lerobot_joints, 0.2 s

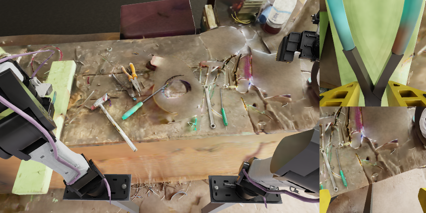R joints -27 78 96 -83 -5 -11, 257 -342 300, 43 -11 -90, -25 -97 0, 94. L joints 40 94 64 -54 -7 37, 217 443 76, -1 15 -99, 7 -99 -15, 28. Camera -120 -2 710, 51 5 -86, 2 -100 -4
{"right_j1.pos": -26.9, "right_j2.pos": 77.6, "right_j3.pos": 96.5, "right_j4.pos": -83.1, "right_j5.pos": -5.4, "right_j6.pos": -11.1, "right_grip.pos": 100, "left_j1.pos": 40.5, "left_j2.pos": 94.4, "left_j3.pos": 63.8, "left_j4.pos": -54.1, "left_j5.pos": -7.0, "left_j6.pos": 36.8, "left_grip.pos": 29}

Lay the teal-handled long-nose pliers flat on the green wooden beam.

{"right_j1.pos": -26.9, "right_j2.pos": 77.6, "right_j3.pos": 96.5, "right_j4.pos": -83.1, "right_j5.pos": -5.4, "right_j6.pos": -11.1, "right_grip.pos": 100, "left_j1.pos": 40.4, "left_j2.pos": 96.1, "left_j3.pos": 62.3, "left_j4.pos": -52.5, "left_j5.pos": -6.4, "left_j6.pos": 37.4, "left_grip.pos": 0}
